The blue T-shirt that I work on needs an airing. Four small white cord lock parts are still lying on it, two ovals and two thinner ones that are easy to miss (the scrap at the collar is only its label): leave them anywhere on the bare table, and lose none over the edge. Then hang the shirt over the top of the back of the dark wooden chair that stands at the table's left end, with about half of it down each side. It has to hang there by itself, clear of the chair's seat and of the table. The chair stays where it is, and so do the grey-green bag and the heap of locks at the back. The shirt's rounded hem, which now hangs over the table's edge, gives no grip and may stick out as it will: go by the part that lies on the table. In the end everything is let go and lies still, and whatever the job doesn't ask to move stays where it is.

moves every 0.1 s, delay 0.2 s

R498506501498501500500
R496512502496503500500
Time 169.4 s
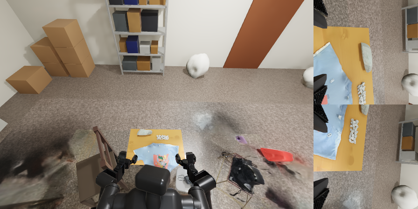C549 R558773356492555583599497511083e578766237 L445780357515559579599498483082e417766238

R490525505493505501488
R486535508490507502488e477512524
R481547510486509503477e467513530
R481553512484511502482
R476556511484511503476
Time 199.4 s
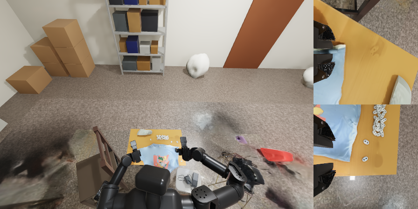C549 R557798372497586551600500506030e619719288 L448821373481587545592500538009e416768275

L500496503
L500496503
R501501499 L500497503
R501502499 L500498502
hold
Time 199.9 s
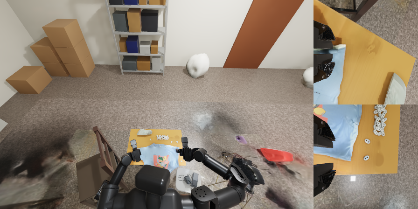C549 R558798371496586550600501506030e620719286 L449818374481587546592500538009e416768276

hold
hold
hold
L501493498503501501491
L502486496506502501491
L504472490511504502491
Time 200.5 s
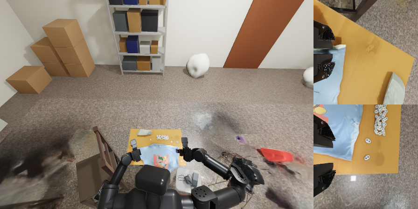C549 R558798371497586550600501506030e620719286 L449817375481586547592499538009e416768275

L506460486516506503491
L509450483520508504491
L509446480521508505491e486494457
L509444479515507500491e492495466
L507445480510505496491
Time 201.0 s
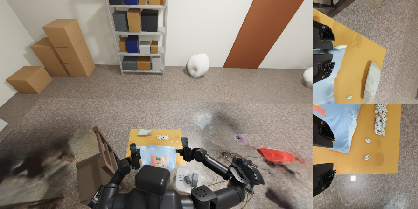C549 R558798371497586550600501506030e620719286 L451797371483569571596494529009e409767264

L503441485508503494491
L503442485506503494491
L496440489506504493491e494497504
L488439494506504493491e488494509
L472443501504499497491
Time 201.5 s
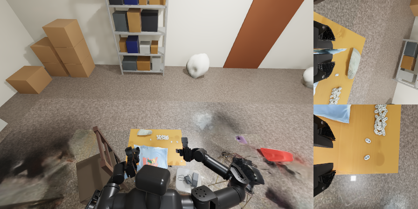C549 R558798371497586550600501506030e620719286 L455768362495558582597482519009e403763257

L463447506502495501491
L456452512501494502491
L452458514501496504491
L448461514501495503491
L447460514501495502491
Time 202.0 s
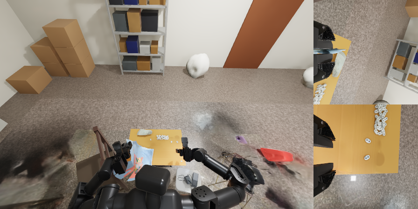C549 R558798371497586550600501506030e620719286 L440743364495555583595478521009e385749267

L446462510500495503491e472456492
L444463506500494503491e475458487
L442470498498491503491
L442474492497489503491
L443478486495486503491e486463479
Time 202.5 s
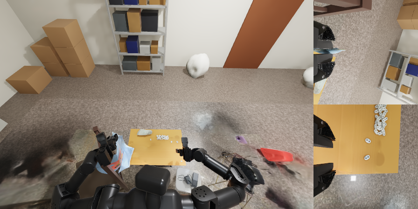C549 R558798371497586550600501506030e620719286 L413725369485555582594482529009e372729266

L443481481494485504491e484450469
L444486475493485505491
L444490472493485504491
L444496471493484504491
L443500471493483504491
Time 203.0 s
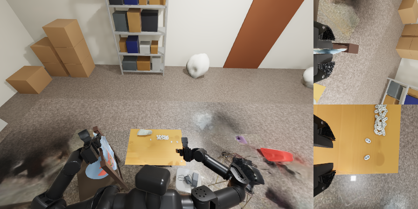C549 R558798371497586550600501506030e620719286 L385715360462560571585492552009e367713255

L445513470491486498491
L447521471489489491491
L452532474489489488491e504489483
L456539477490489488491e504486486
L467551481492493487491
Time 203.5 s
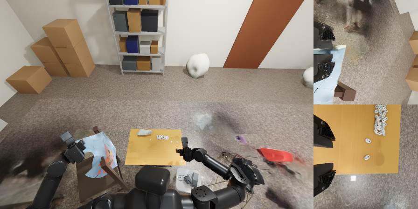C549 R558798371497586550600501506030e620719286 L357719347450571550570499571009e367704242

L475557485495496486491
L488563491498499486491
L497565496501501486491e505504487
L509565501502502485491e504505491
L514564503502502485491
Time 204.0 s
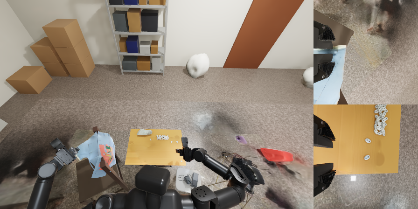C549 R558798371497586550600501506030e620719286 L345741342463583541564490576009e369702236

L524560509504503485491
L528556512506502484491
L528547512506502486491
L525541510505502488491
L519528509503501492491
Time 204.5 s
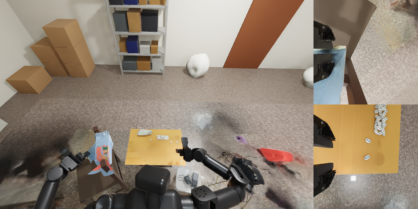C549 R558798371497586550600501506030e620719286 L356772347492586551562465570009e370706234

L512519505501500495491
L505508504
L501503502e500505501
Le501505500
hold
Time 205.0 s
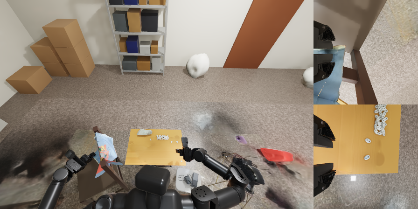C549 R558798371497586550600501506030e620719286 L363783350502584554559456568009e370708235

hold
L499502499
L500502499
hold
hold
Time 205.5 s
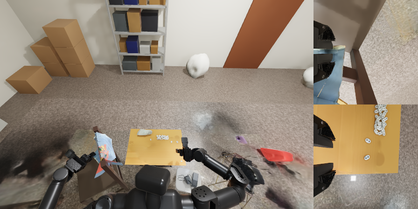C549 R558798371497586550600501506030e620719286 L363783350502584554559455567009e370709235

hold
hold
L500499500501500500526
L500499500501500500526
L500499500500500500523
L500499501500500500510
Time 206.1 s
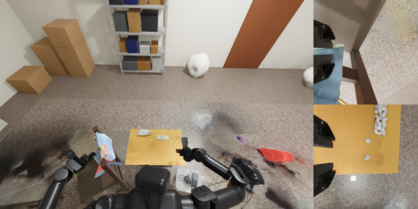C549 R558798371497586550600501506030e620719286 L363783350502584554559455567018e370709235

L500495495
L500491490
L498483477
L497477467
L495474463
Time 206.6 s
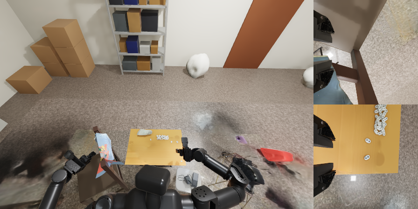C549 R558798371497586550600501506030e620719286 L363780347502584554559455567034e372709232

L496473463
L496479472
L497486481
L499494490
L499498495
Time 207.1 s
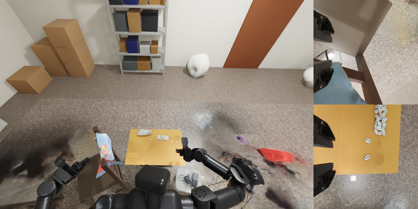C549 R558798371497586550600501506030e620719286 L361770332502584555559455567034e378708220

hold
hold
hold
hold
hold
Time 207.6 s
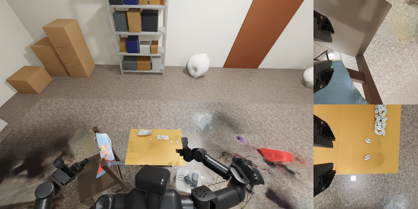C549 R558798371497586550600501506030e620719286 L361768330502584555559455567034e379707218

hold
hold
hold
hold
hold
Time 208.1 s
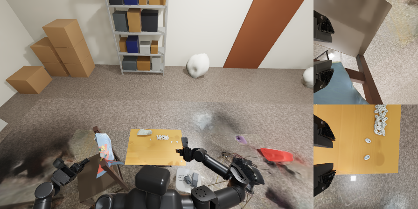C549 R558798371497586550600501506030e620719286 L361768330502584555559455567034e379707218

hold
hold
hold
hold
hold
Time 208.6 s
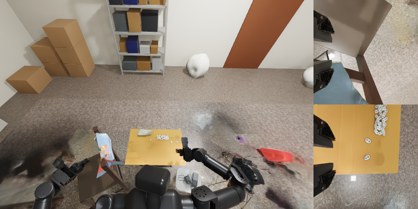C549 R558798371497586550600501506030e620719286 L361768330502584555559455567034e379707218

hold
hold
hold
hold
hold
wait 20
done
